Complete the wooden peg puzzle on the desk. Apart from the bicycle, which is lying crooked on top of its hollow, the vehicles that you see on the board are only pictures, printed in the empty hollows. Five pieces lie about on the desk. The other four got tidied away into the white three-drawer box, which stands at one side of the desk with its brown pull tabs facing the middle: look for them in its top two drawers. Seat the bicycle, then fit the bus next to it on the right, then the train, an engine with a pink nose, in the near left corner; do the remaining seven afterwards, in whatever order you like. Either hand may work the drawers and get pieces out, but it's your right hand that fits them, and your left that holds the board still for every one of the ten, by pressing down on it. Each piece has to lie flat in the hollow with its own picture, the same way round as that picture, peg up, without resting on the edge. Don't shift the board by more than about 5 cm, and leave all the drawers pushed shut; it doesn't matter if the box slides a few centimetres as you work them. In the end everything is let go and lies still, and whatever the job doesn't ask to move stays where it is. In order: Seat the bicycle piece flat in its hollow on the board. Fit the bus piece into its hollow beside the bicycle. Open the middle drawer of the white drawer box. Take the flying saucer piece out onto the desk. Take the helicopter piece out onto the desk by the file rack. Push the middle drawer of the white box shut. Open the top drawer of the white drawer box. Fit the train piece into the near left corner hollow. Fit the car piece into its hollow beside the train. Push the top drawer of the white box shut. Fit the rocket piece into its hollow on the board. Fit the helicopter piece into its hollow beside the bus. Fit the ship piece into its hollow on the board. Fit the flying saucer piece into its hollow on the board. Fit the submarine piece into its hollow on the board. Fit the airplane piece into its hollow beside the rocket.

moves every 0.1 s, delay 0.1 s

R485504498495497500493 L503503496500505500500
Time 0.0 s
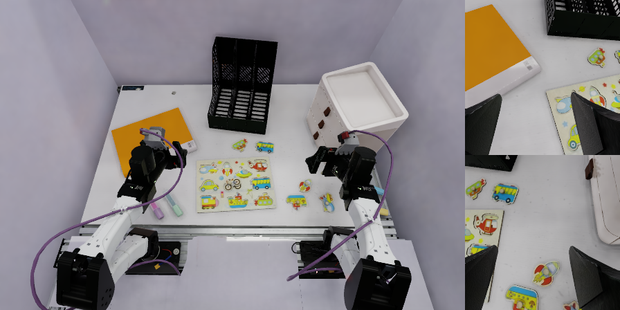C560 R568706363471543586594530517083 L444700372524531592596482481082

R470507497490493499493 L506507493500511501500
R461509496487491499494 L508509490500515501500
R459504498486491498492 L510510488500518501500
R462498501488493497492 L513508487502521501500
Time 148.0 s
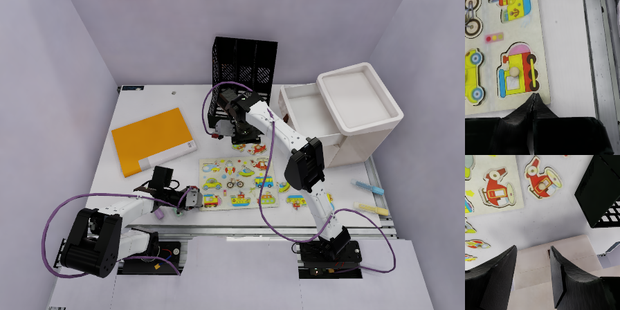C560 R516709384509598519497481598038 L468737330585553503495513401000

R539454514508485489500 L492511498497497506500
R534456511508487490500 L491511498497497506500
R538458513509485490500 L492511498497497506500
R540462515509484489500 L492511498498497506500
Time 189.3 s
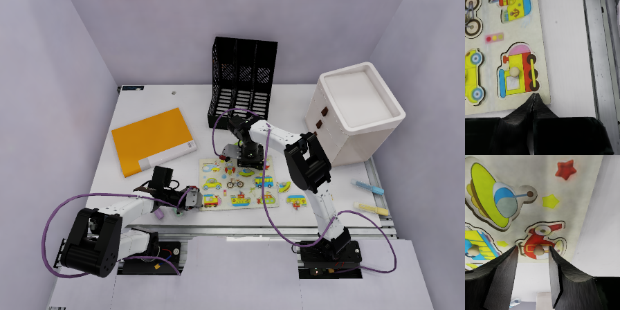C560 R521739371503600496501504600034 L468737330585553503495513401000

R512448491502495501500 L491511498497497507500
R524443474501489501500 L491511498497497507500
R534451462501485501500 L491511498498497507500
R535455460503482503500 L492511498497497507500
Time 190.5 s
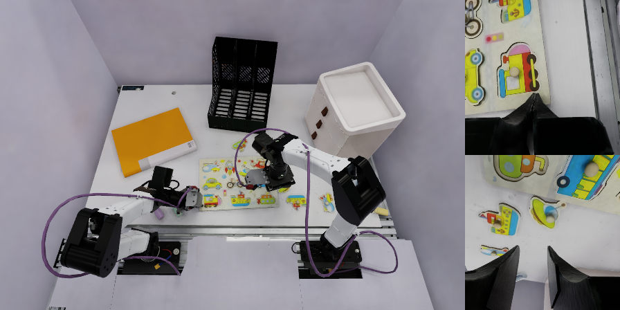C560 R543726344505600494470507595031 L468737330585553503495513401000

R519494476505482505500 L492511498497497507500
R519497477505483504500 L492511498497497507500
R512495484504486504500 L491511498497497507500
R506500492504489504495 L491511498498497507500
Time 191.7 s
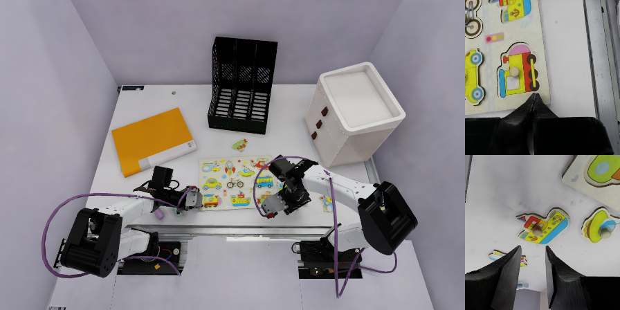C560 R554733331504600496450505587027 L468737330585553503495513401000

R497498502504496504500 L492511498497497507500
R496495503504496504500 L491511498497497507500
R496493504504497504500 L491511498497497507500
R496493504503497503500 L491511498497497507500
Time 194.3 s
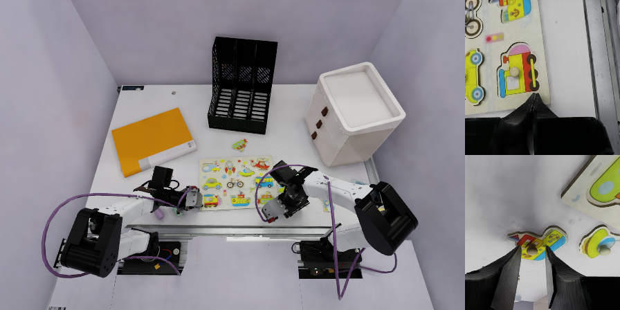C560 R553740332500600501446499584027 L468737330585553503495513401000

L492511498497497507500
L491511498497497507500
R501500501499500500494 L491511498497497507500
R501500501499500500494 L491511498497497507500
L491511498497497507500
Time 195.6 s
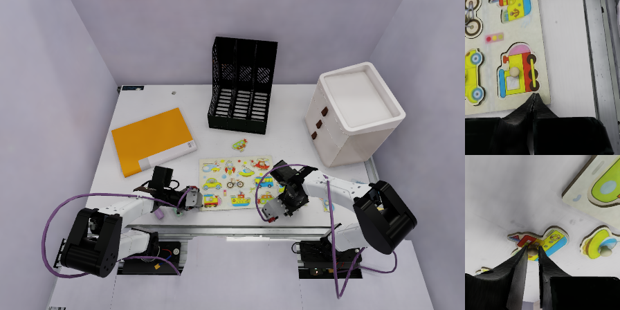C560 R554740332500600500446500584012 L468737330585553503495513401000

R500500499500500500489 L492511498498497507500
R500487499 L492511498497497507500
R500473499 L491511498497497507500
R496462500500507500490 L491511498498497507500
R490454503501513501490 L491511498498497507500
R486462504502520501490 L491511498497497507500
R487474500500526501490 L491511498497497507500
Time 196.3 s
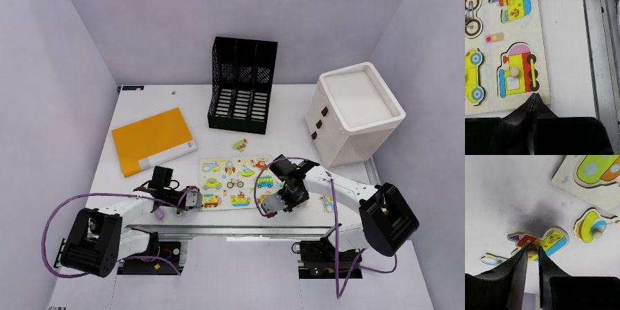C560 R552732333500600500451500587012 L468737330585553503495513401000

R487485496499529500490 L491511498497497507500
R486491497499530500490 L491511498497497507500
R483491499501531500490 L492511498497497507500
R481491501502531501490 L491511498497497507500
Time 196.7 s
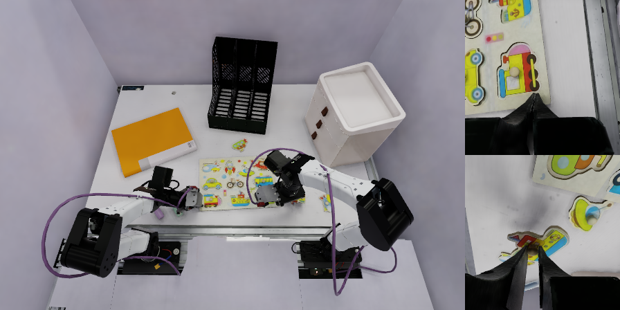C560 R549729333501600498473502596012 L468737330585553503495513401000

R480491502502532501490 L491511498497497507500
R481491503502532501490 L491511498498497507500
R480491504503532502490 L492511498497497507500
R480491503503531502490 L492511498497497507500
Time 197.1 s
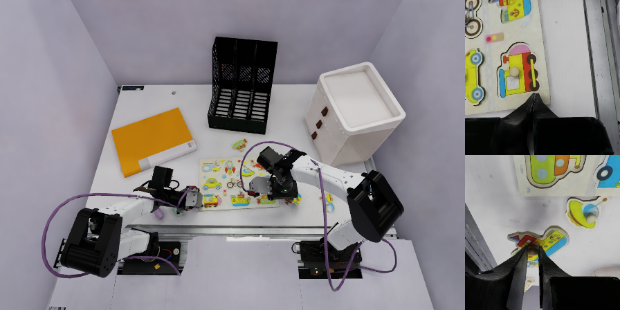C560 R544729333502600498501502600012 L468737330585553503495513401000

R479491503503531502490 L491511498497497507500
R478491504503531502490 L491511498498497507500
R477491504503531502490 L491511498498497507500
R478491503502531502490 L491511498497497507500
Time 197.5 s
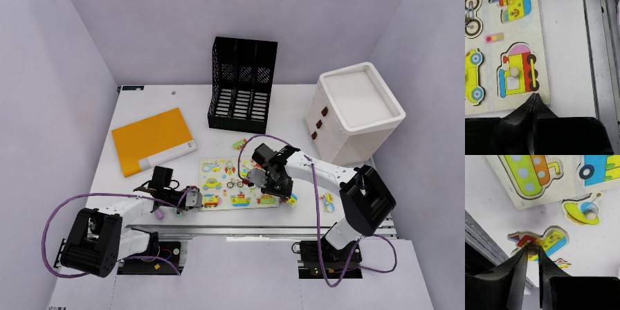C560 R541729334501600498525502597012 L468737330585553503495513401000

R477492503502531502490 L491511498497497507500
R478492503502531501490 L492511498497497507500
R478492503502532501490 L492511498497497507500
R478491503503531501490 L491511498497497507500
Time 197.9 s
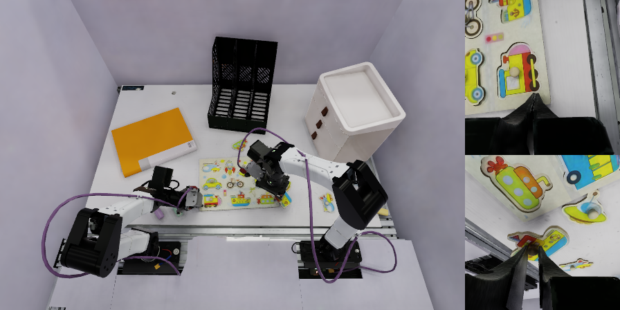C560 R535729334501600497553502585012 L468737330585553503495513401000

R478491503503531501490 L491511498498497507500
R478491503503531501490 L491511498498497507500
R478491504503531501490 L491511498497497507500
R478492504503531501490 L491511498497497507500
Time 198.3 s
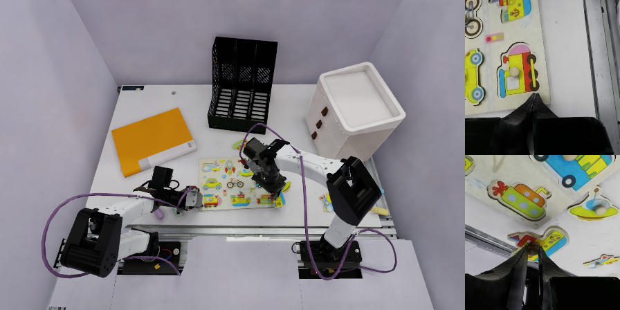C560 R530729335501600498574501567012 L468737330585553503495513401000

R477491504503531501490 L492511498497497507500
R477491504503531501490 L492511498497497507500
R477491504503531501490 L491511498497497507500
R478492504503531501490 L491511498498497507500
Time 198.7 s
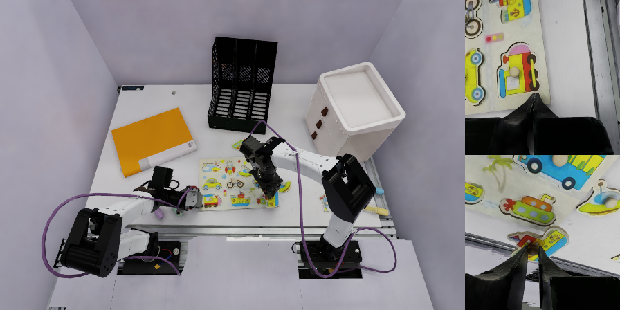C560 R526728336501600498590500544012 L468737330585553503495513401000

R478492504502531501490 L491511498498497507500
R477492504502531501490 L491511498497497507500
R477491504503531501490 L492511498497497507500
R477491504503531501490 L492511498498497507500
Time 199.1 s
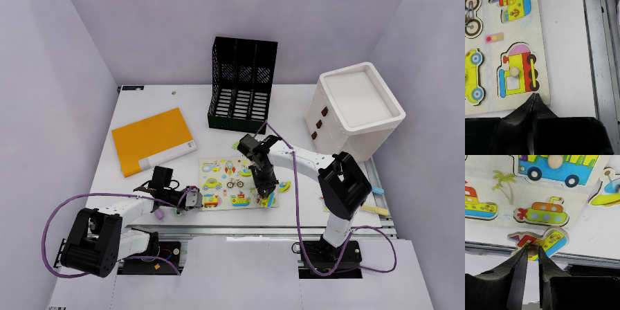C560 R522729337500600498598500521012 L468737330585553503495513401000

R477491504503531500490 L492511498497497507500
R477491505503532500490 L491511498498497507500
R478492505503532500490 L491511499498497507500
R478492505503532501490 L491511498498497507500
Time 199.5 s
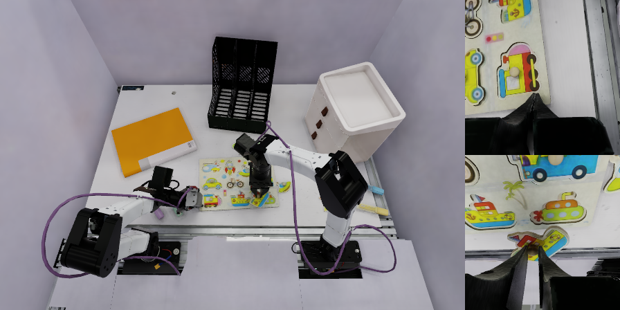C560 R516728337500600498600500490012 L468737330585553503495513401000

R479491505503531501490 L491511498497497507500
R478491506503531501490 L491511498497497507500
R477491506502531500490 L491511498497497507500
R477492505502531500490 L492511498497497507500
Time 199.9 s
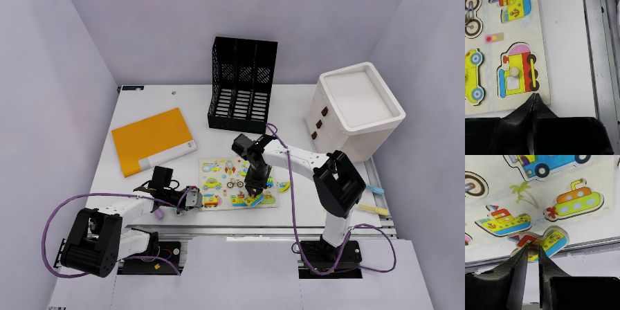C560 R512728338500600498593499463012 L468737330585553503495513401000

R478492505502531500490 L492511498497497507500
R479493504503532500490 L491511498497497507500
R479495505503532500490 L491511498498497507500
R479497506503532500490 L491511498498497507500
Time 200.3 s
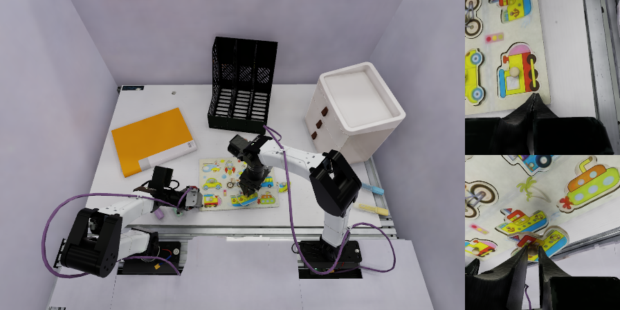C560 R507728339500600497579498439012 L468737330585553503495513401000

R482503506503526500490 L491511498497497507500
R484506507503520501490 L491511498497497507500
R486507507504515501490 L492511498497497507500
R488507506504511501490 L492511498497497507500
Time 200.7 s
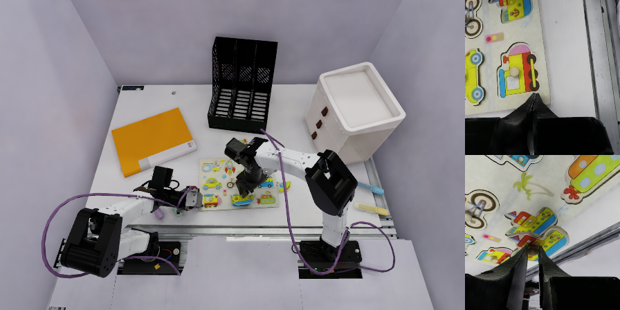C560 R504731339501600496564496423012 L468737330585553503495513401000

R491507504504509501490 L492511498497497507500
R494506502503506500490 L491511498498497507500
R497507501503504500490 L491511498498497507500
R497508500502503499490 L491511498498497507500
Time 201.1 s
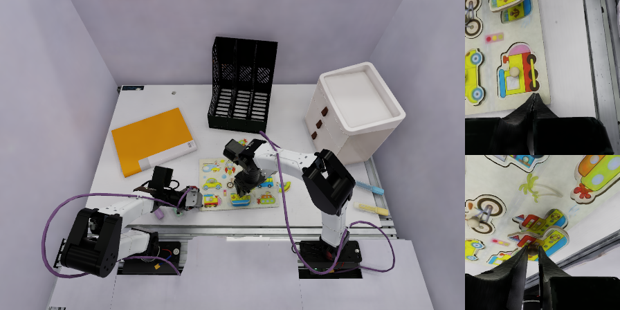C560 R502733340500600498558498419012 L468737330585553503495513401000

R498509500502502499490 L491511498497497507500
R498507500 L491511498497497507500
R498504500 L491511498497497507500
R498501500 L492511498497497507500
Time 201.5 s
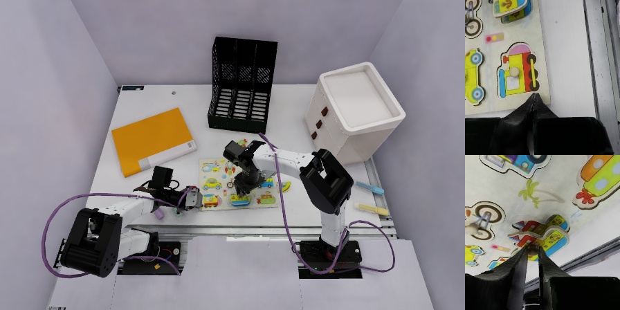C560 R502735340500600498557498418012 L468737330585553503495513401000

R498500500 L492511498497497507500
L491511498497497507500
L491511498498497507500
L491511498498497507500
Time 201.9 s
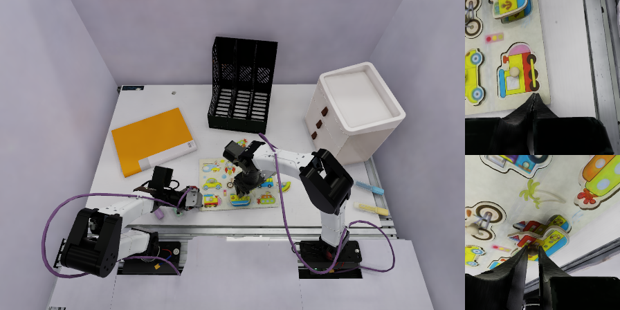C560 R502735341500600498557498418012 L468737330585553503495513401000

L491511498497497507500
L491511498497497507500
R501500502 L492511498497497507500
L491511498497497507500
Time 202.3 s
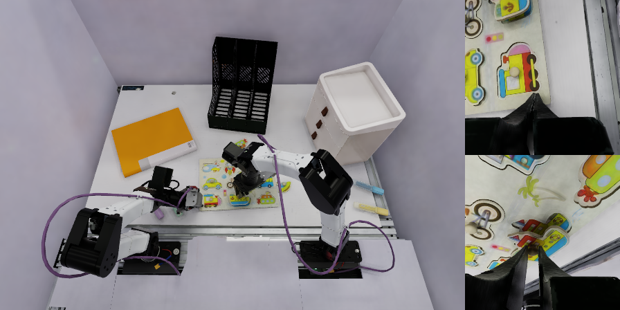C560 R501736340500600499556499417012 L468737330585553503495513401000

L491511498497497507500
L491511498497497507500
L492511498497497507500
L491511498497497507500
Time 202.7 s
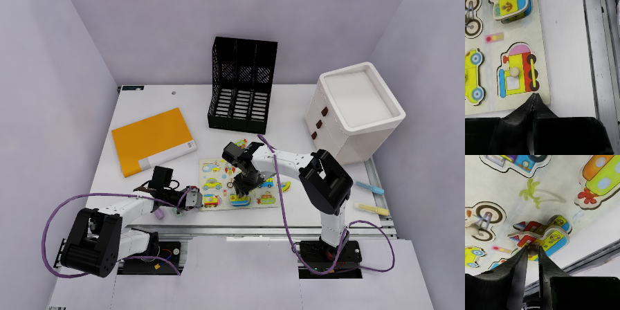C560 R501736341501600499556499417012 L468737330585553503495513401000

R502500500 L491511498497497507500
R504502500 L491511498497497507500
R504504500 L492511498497497507500
R502504501 L491511498497497507500
R500502503 L491511498497497507500
R500502503 L491511498497497507500
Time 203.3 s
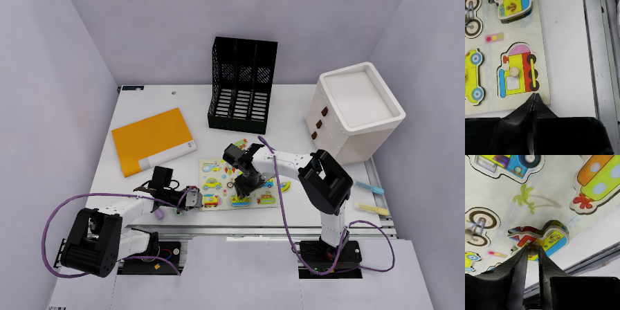C560 R502737340501600499556498417012 L468737330585553503495513401000

R501502502 L492511498497497507500
R502501502 L492511498497497507500
R501500502 L491511498497497507500
R501500502 L491511498498497507500
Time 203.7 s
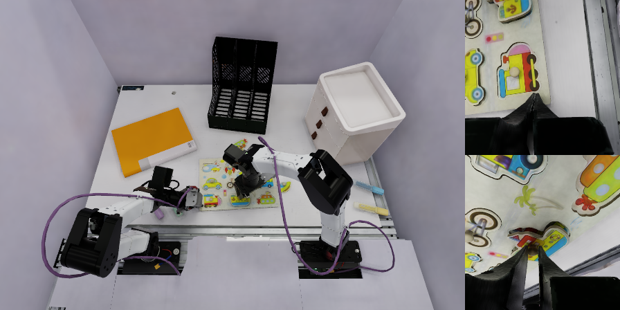C560 R502738340501600500556499417012 L468737330585553503495513401000

R501500502 L491511498498497507500
L491511498497497507500
L491511498497497507500
L491511498497497507500
R501503499499499499490 L491511498497497507500
R502506498498499498490 L491511498497497507500
R503509498498499497490 L491511498497497507500
R503512497497499497490 L491511498497497507500
R503511498497500497490 L492511498497497507500
R502508498498500498490 L491511498497497507500
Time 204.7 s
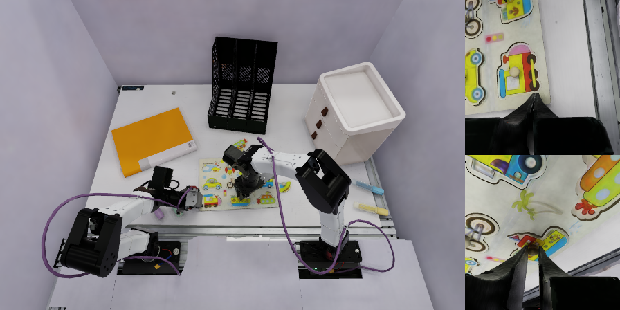C560 R502739340502600499557498418012 L468737330585553503495513401000

R502508498498500497490 L492511498497497507500
R502506499498500498490 L491511498497497507500
R501504499 L491511498497497507500
R501504499 L491511498497497507500
R501504500 L491511498497497507500
R500504500 L492511498497497507500
R500504500 L492511498497497507500
R500504500 L491511498497497507500
R500504500 L491511498498497507500
R500504500 L491511498498497507500
R500504500 L491511498497497507500
R501504500 L492510497497497506500
